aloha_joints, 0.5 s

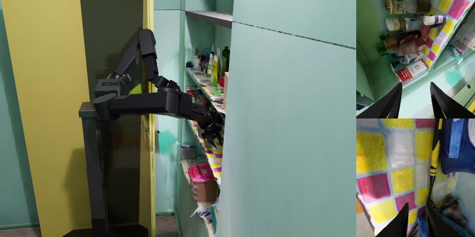R joints 73 138 -54 -86 -54 26 40, 548 -261 46, 46 -1 -89, 89 -3 46, 24. L joints -42 -160 33 135 73 44 -69, 407 203 196, 69 44 -57, -56 -17 -81, 41. Camera 128 -1757 758, 13 93 -34, 99 -14 0
[-0.725, -2.789, 0.568, 2.355, 1.272, 0.769, -1.206, 0.41, 1.279, 2.414, -0.935, -1.506, -0.941, 0.460, 0.694, 0.24]

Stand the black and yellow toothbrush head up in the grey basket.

[-0.725, -2.789, 0.568, 2.355, 1.272, 0.769, -1.206, 0.41, 1.262, 2.444, -0.894, -1.483, -0.973, 0.429, 0.683, 0.25]
